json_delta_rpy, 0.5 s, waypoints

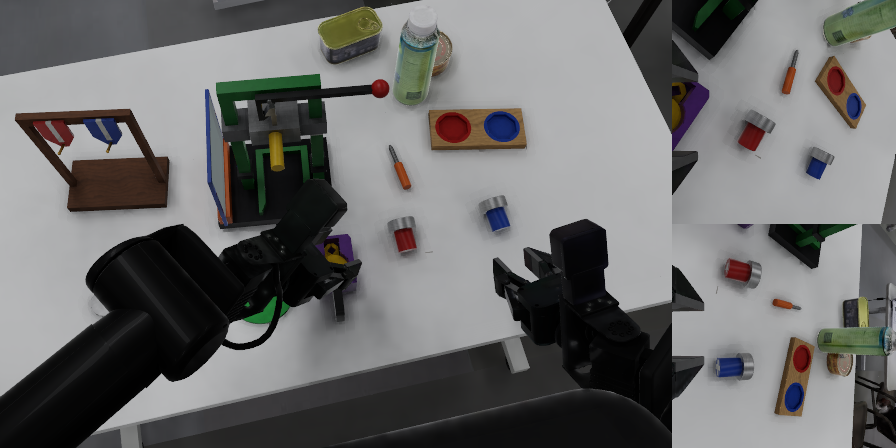R 374 -236 117, 76 13 -64, 17 -98 0, 35. L 438 -17 91, 35 -60 -72, -86 -51 0, 53. Camera 136 32 900, 39 -6 -92, -16 -99 0

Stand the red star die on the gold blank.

{"right": {"position": {"x": -0.2, "y": 0.1, "z": 0.0}, "grip": 0.34}, "left": {"position": {"x": 0.3, "y": 4.7, "z": 2.9}, "rotation": {"roll": 0.4, "pitch": 0.0, "yaw": 0.4}}}
